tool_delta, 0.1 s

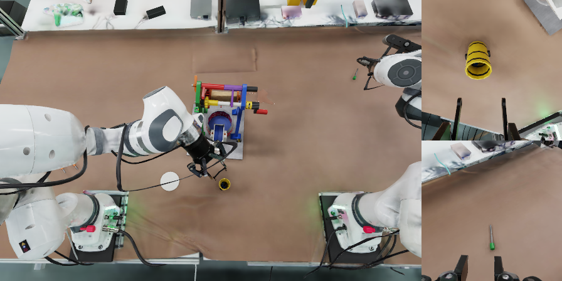R 633 708 550, 40 69 61, 84 0 -55, 28. L 5 737 142, 47 76 -45, 75 -7 66, 57. Camera 930, -3 94 33, 100 3 0

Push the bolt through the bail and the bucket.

R499500534501502497501 L510494517498500491459
